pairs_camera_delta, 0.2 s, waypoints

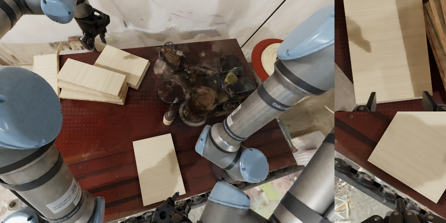R 9 358 540, -21 25 95, 68 -66 32, 0. L -319 -307 726, -1 39 92, -43 83 -35, 67. Camera 748, 12 -34 -93

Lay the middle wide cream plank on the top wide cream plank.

R: position x=+0 y=+0 z=+0 rotation rx=+0.0 ry=+0.0 rz=-0.1 grip=-1 | L: position x=-54 y=-26 z=+11 rotation rx=+0.6 ry=-1.6 rz=-5.6 grip=-1
